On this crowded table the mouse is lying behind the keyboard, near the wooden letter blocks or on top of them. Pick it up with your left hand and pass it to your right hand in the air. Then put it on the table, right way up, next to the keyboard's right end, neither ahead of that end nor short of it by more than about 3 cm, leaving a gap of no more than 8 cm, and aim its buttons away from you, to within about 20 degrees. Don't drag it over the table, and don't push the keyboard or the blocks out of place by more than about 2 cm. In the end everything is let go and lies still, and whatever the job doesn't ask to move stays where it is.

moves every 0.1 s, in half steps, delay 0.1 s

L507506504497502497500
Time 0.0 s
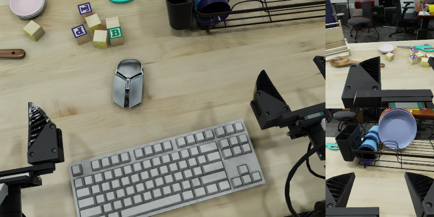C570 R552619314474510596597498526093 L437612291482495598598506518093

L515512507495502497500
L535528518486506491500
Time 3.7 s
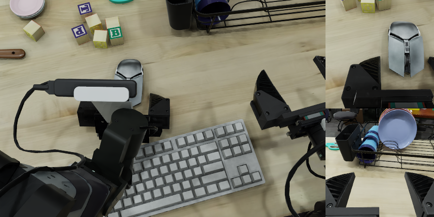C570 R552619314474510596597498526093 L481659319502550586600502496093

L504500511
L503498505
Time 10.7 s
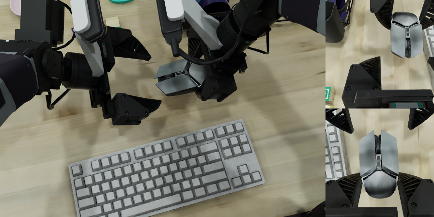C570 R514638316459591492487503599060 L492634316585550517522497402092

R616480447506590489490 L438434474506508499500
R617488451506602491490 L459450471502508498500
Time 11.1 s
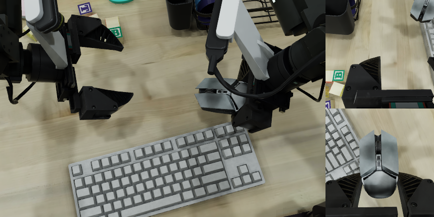C570 R533636304464593508528502596060 L482627316585550519522500402092

R621508458505614495490 L499478485
R622516456506614499490 L498478491
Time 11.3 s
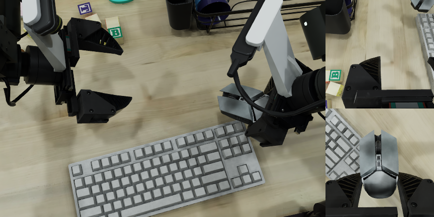C570 R542637300469593518552501585060 L482627315585550517520499402092

R616540455506612501490 L497478495
R608560455505610503490 L497478497
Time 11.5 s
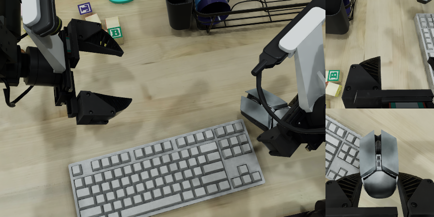C570 R551639296475593528574499567060 L482627314585550516520498402092

R573578473505590503490 L498482502
R549586492506574501490 L500492500
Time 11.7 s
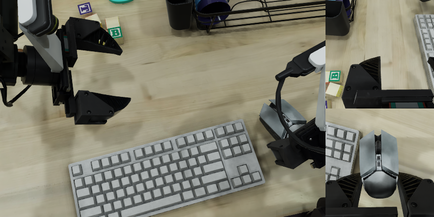C570 R558645291482592534589500546060 L481625314585549517519500402092

R526566514510548500490
R516542530515532499490
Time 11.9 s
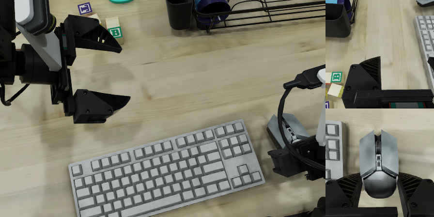C570 R561654287487593533595502531060 L481624314586549517519500402092

R514512542519522498490
R511502543519514498490
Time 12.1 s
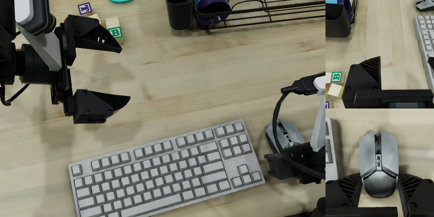C570 R562659287489593534597502525060 L481624314586549517519500402092

R512500531515510497490
R511498525511508496490
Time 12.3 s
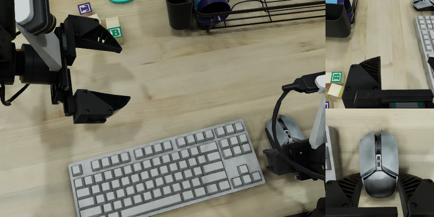C570 R562659289489592537597502524060 L481624314586549517519500402092

R511496517509508496490
R509496514507506495490
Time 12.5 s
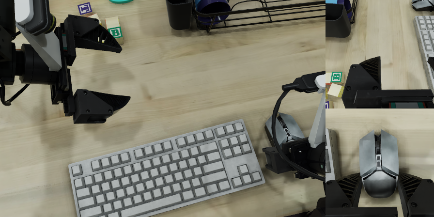C570 R561660290489592538597502524060 L481624314586549517519500402092

R512496513507508495490
R512496513507506495490
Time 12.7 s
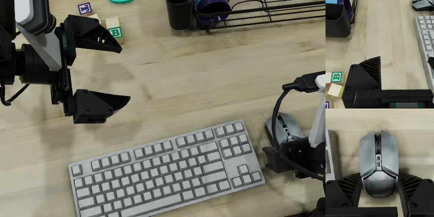C570 R562660290489592539597502523060 L481624314586549517519500402092

R510496510505506497490
R506496509505504497490
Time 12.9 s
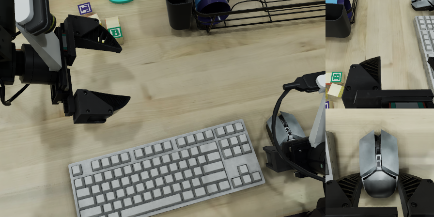C570 R562660290490591539598501522060 L481624314586549517519500402092

R504494509
R500494508
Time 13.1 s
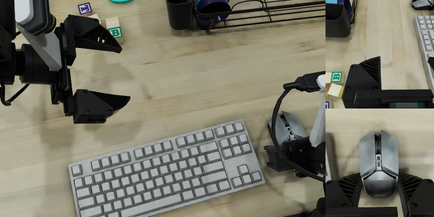C570 R563660291492591540598500520060 L481624314586549517519500402092

R499494506
R497496505
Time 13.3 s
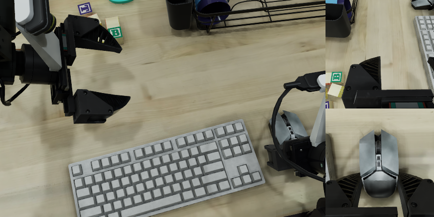C570 R563660291493591540598499520060 L481624314586549517519500402092

R497496503
R497498503
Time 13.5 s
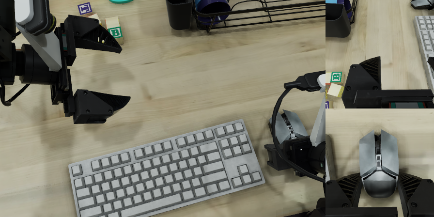C570 R563660291493591541598499520060 L481624314586549517519500402092

R498498502
hold
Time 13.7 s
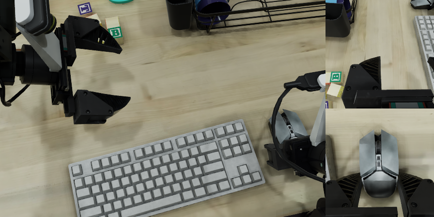C570 R563659291493591541598499520060 L481624314586549517519500402092

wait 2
R500498500500500502515
R500498500500500502514
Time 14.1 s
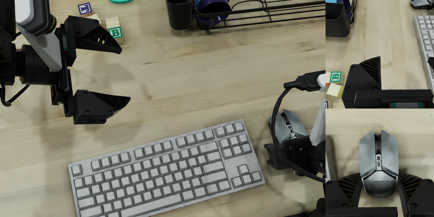C570 R563659291492591541598499520060 L481624314586549517519500402092

R500498500500500500513
hold
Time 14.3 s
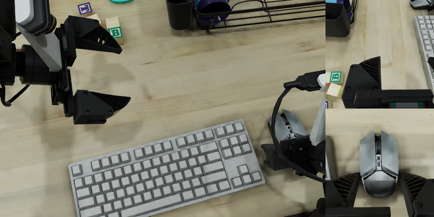C570 R563659292492591542598499520073 L481624314586549517519500402092

hold
hold
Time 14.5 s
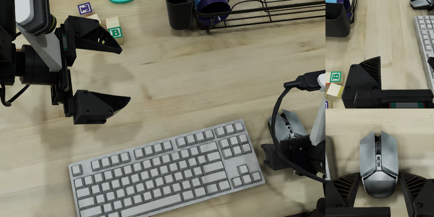C570 R563659292492591542598499520073 L481624314586549517519500402092

R500490498
R500480498
R500454498
R500432498
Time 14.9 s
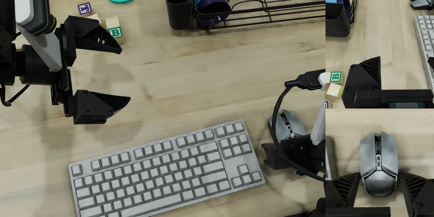C570 R563657292492590542598499520073 L481624314586549517519500402092

R501418494498500500520
R503420488494500501520
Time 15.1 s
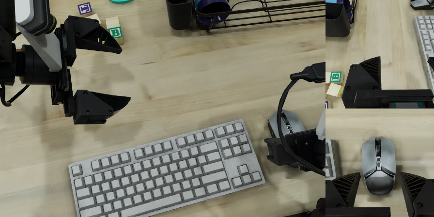C570 R563651293492589544598499520077 L481624314586549517519500402092

R502446480490500500511
R501470476488498499500
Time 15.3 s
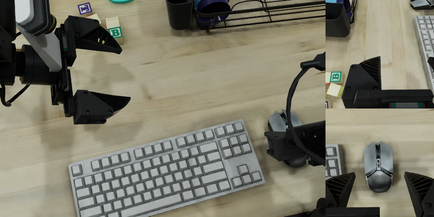C570 R563643295492588546598499520092 L481624314586549517519500402092

R502496474486498499500
R501504478488498499500
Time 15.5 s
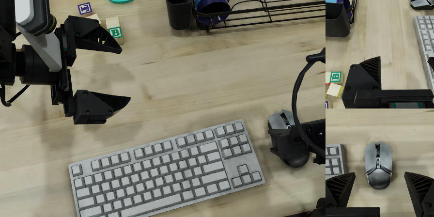C570 R563640294492589545598499520092 L481624314586549517519500402092

R499504485492498500500
R498502489
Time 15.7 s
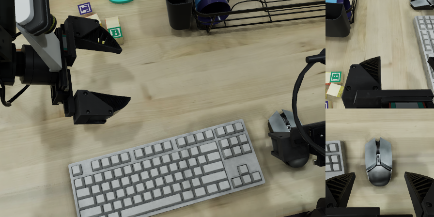C570 R563640293492590543598499520092 L481624314586549517519500402092

R497500493
R497500495
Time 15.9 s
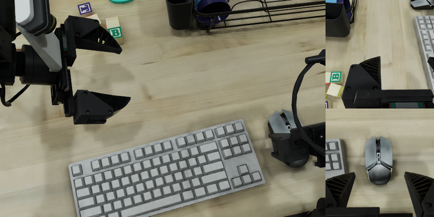C570 R563640292492590542598499520092 L481624314586549517519500402092

hold
hold
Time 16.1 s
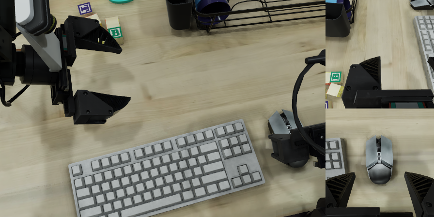C570 R563640292492591542598499520092 L481624314586549517519500402092

hold
hold
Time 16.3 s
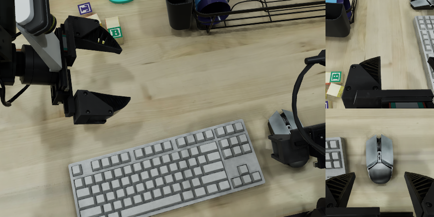C570 R563641291492591541598499520092 L481624314586549517519500402092

hold
hold
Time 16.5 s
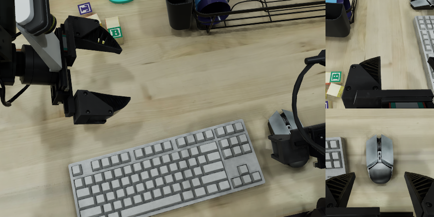C570 R563641291492591541598500520092 L481624314586549517519500402092

hold
hold
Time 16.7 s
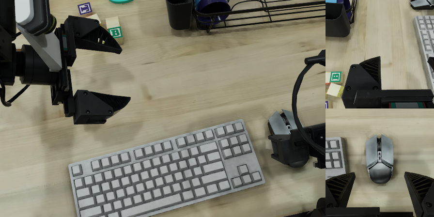C570 R563641291492591541598500520092 L481624314586549517519500402092

hold
hold
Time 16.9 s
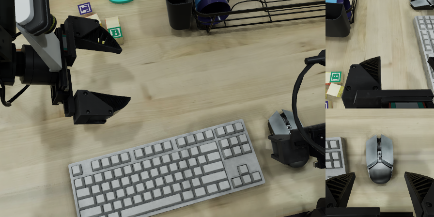C570 R563641291492591541598500520092 L481624314586549517519500402092

hold
hold
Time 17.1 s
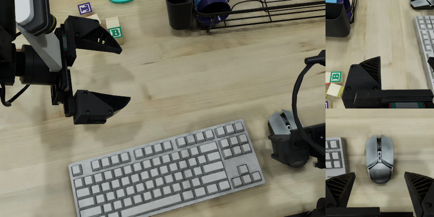C570 R563641291492591541598500520092 L481624314586549517519500402092

hold
hold
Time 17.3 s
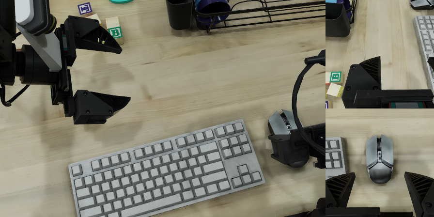C570 R563641291492591541598500520092 L481624314586549517519500402092

done
